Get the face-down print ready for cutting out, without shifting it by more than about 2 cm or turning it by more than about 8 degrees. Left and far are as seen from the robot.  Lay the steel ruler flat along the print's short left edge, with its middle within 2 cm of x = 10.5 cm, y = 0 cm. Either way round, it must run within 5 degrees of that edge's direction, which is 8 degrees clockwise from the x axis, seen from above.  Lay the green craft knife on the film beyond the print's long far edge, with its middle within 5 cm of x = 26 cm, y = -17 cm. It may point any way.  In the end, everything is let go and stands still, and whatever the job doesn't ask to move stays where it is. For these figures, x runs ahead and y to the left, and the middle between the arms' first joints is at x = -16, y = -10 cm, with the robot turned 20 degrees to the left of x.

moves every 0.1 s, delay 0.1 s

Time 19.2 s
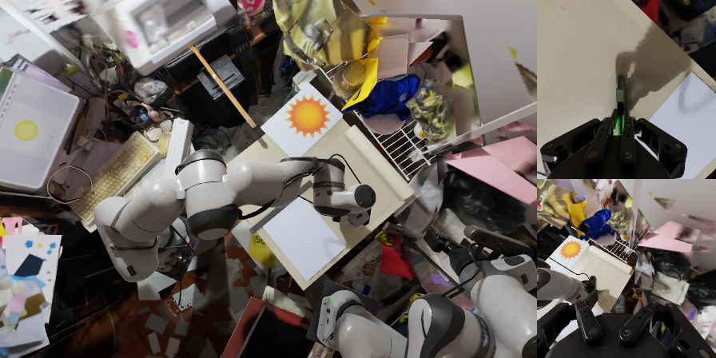C581 R622686241519587546594498465088e553645106 L570784263497600495477495403018e467659265

L508505508505498498490
L507504507505498498490
L506504507505498498490
L505504507505498498490
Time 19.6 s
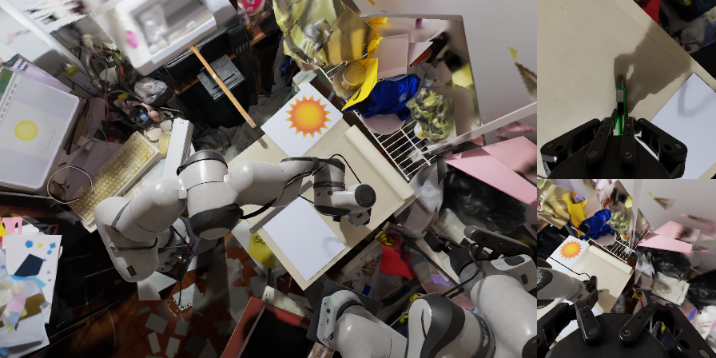C581 R622686241519587546594498465088e553645106 L571784264498600496478496403018e467660265

L505504505504498498490
L504503503503499499490
L502501502
hold
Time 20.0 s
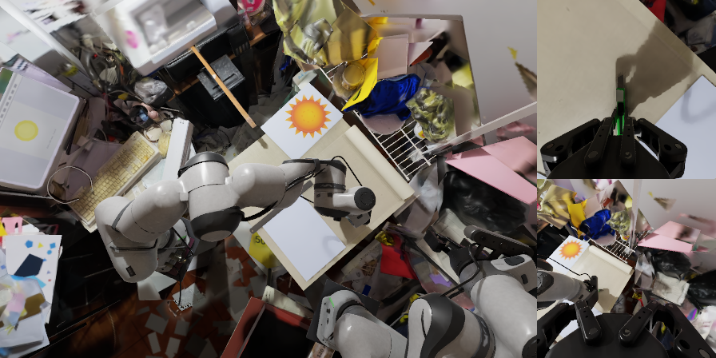C581 R622686241519587546594498465088e553645106 L572785265499600500479500402018e468661264

hold
hold
hold
L499500500499500500533
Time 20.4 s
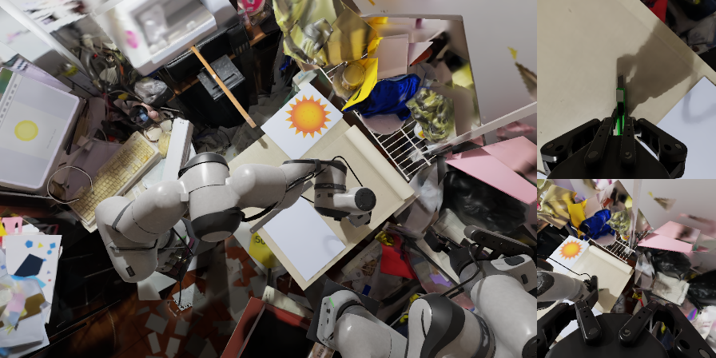C581 R622686241519587546594498465088e553645106 L572785265499600500479500402018e468661264

L499500499499500500533
L499500499499500500533
L499500499499500500523
L499500499499500500514
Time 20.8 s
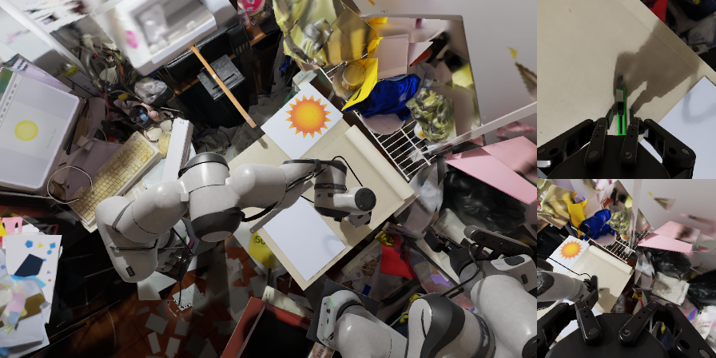C581 R622686241519587546594498465088e553645106 L572785265499600500479500402041e468661264

L499499499499500500505
L499495499
L499490499
L499477498499500500507
L498464498499500500507
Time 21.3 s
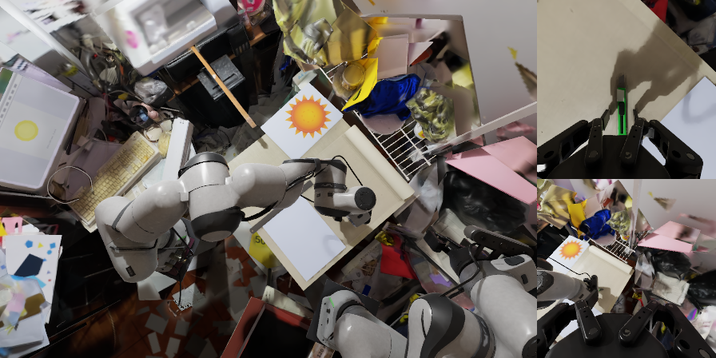C581 R622686241519587546594498465088e553645106 L573784266500600500479500402052e467660264

L491446497500501500527
L482432496500501502522
L469430493500501503529
L458433492500501503519
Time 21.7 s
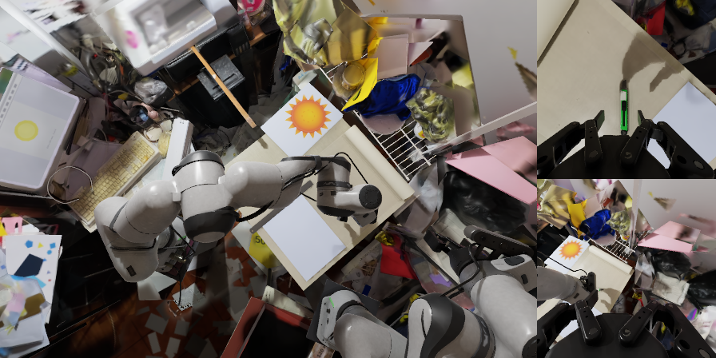C581 R622686241519587546594498465088e553645106 L574770266502600500481501402079e463653263

L453446492499502503511
L452458493499502503500
L458471494499502503500
L464481495500502503500
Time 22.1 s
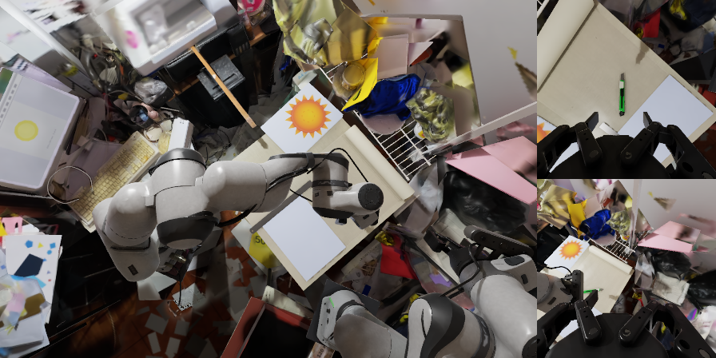C581 R622686241519587546594498465088e553645106 L567756265502600500481501402089e456643261

L473488495500503503500
L480493494499503503500
L484495494499502502500
L487495495498502502500
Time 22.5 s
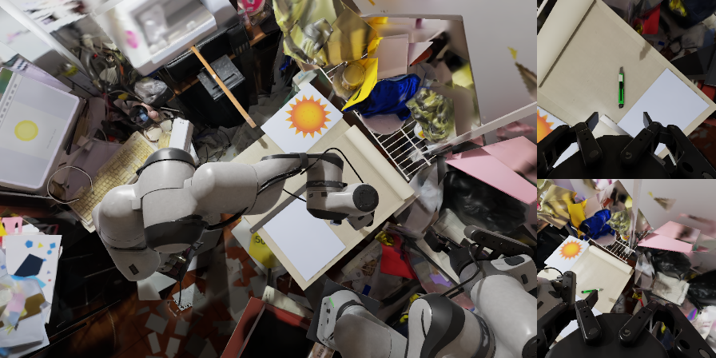C581 R622686241519587546594498465088e553645106 L563754264501600501481501402089e452639260

L488495496499502502500
L489494497
L490494497
L492495498
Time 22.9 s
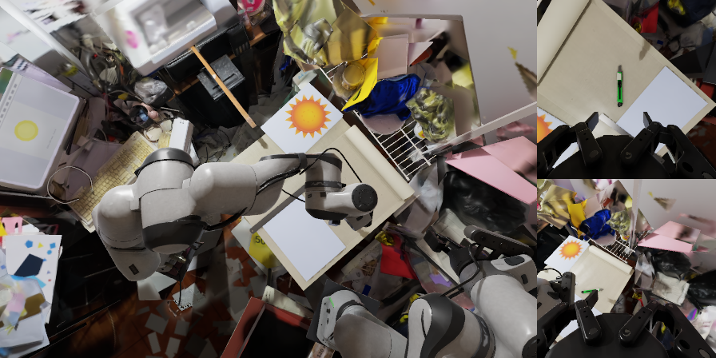C581 R622686241519587546594498465088e553645106 L561753263500600500480500402089e451638260

L495497499
L498499500
hold
L501502500
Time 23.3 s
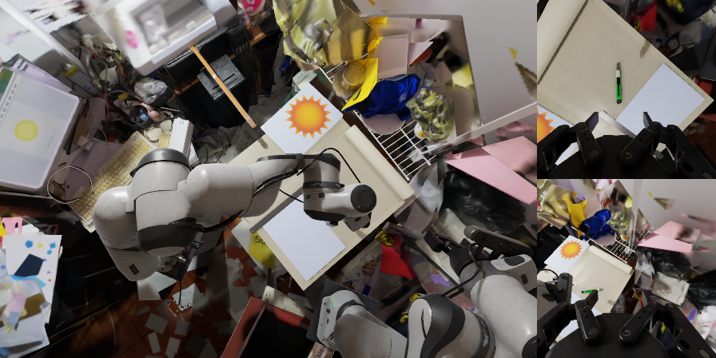C581 R622686241519587546594498465088e553645106 L560752263499600500479500402089e450637259

L502502500
L502501500
L502501500
L502501500
L502501500
L502501500
L502501500
L502501500
L502501500
L502501500
L502501500
L502501500
L502501500
L502501500
L503500500
L503500500
L502500500
hold
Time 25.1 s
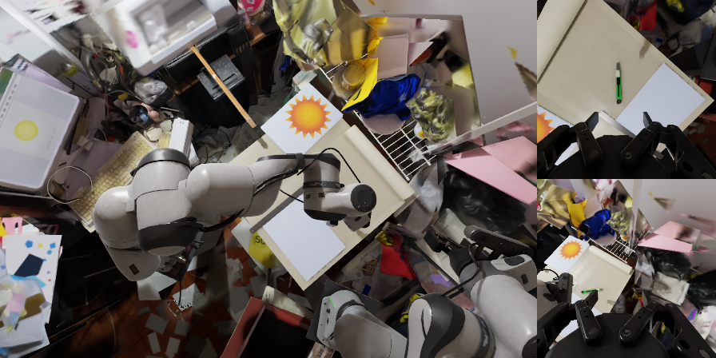C581 R622686241519587546594498465088e553645106 L560753263499600500479500402089e450637259

hold
hold
hold
hold
